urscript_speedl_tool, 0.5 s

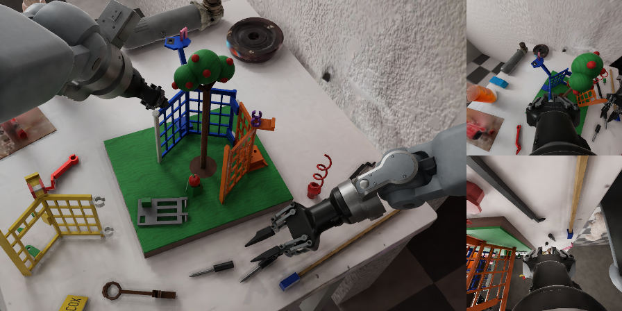R 99 809 362, -82 51 -27, 32 0 -95, 28. L -79 654 577, 34 82 45, 81 -1 -58, 16. Camera 845, 6 81 58, 100 -8 0

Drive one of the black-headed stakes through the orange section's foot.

speedl(in_tool([-0.001, 0.003, 0.061, -0.01, 0.00, 0.00]), a=5) # right
rq_move(182) # right
speedl(in_tool([0.000, 0.000, 0.000, 0.00, 0.00, 0.00]), a=5) # left
rq_move(213) # left
